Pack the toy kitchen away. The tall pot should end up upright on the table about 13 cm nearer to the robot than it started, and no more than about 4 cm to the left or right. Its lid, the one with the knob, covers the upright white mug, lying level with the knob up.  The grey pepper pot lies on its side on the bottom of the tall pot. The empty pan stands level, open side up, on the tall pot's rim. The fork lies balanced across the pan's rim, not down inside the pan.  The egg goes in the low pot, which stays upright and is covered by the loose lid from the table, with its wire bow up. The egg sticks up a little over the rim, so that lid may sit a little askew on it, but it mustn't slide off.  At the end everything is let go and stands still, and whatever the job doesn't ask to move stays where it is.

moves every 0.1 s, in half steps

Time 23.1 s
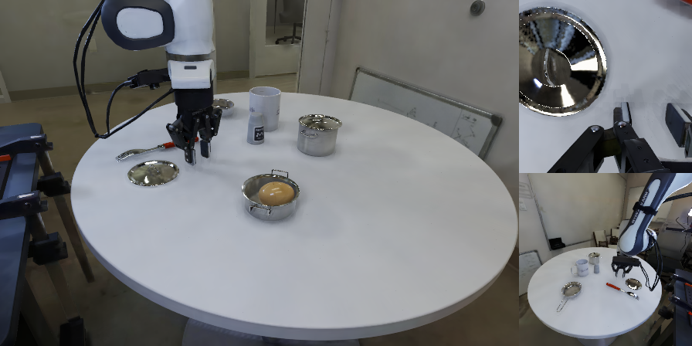C531 R470590408501600500560500580039e407431387

R497496499
R497496499
R497496499
R487476496501498502500
R476456492502498504500
R457436481502496504500
R439420472501494506500
R419422460502490504500
R409428452501490502500
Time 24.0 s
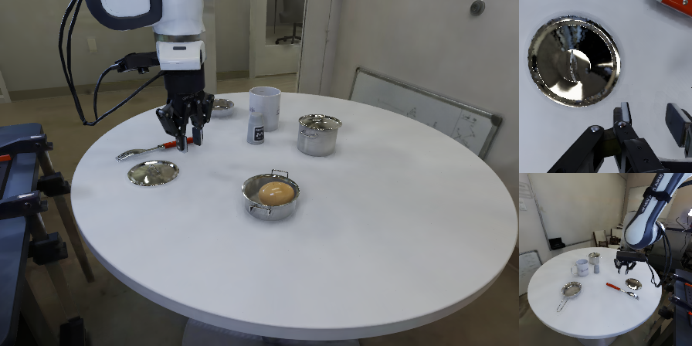C531 R465581406501600500558499581039e401424383

R408442450500490500500
R413482452500492500500
R425512457499494498500
R437534460497494499500
R453538470497494499500
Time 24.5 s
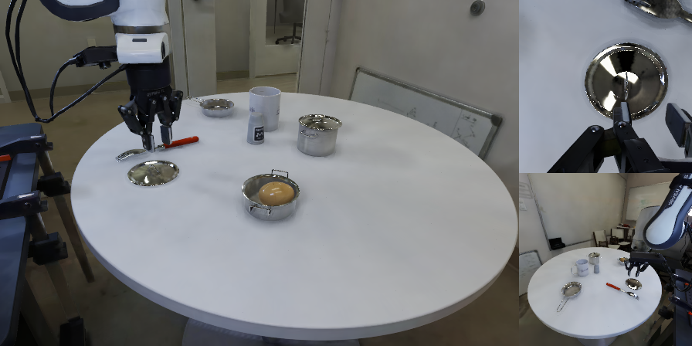C531 R451579398501600499556500583039e395419378

R475540481
R491542491
R502542495
R504540496
R506538499
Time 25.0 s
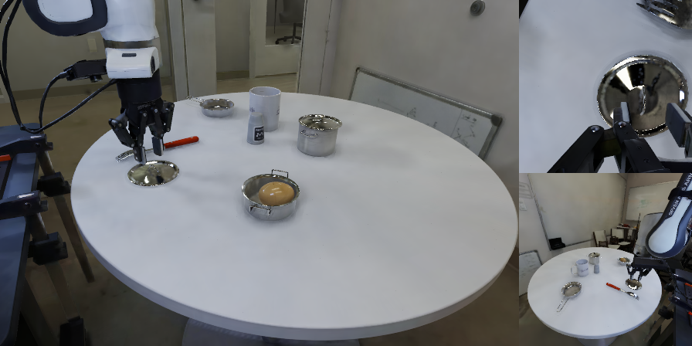C531 R448584397501600499555501584039e398421379

R510534502
R508534503503496501500
R507532501
R504530500
R506524499
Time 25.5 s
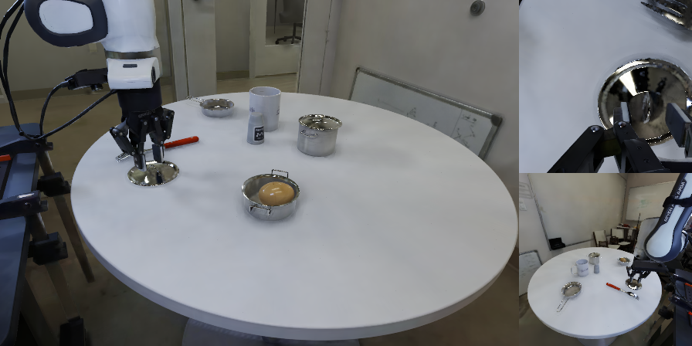C531 R448587396500600499555500584039e402423380

R505518502
R506514504
R507512505
R508512503
R508512503
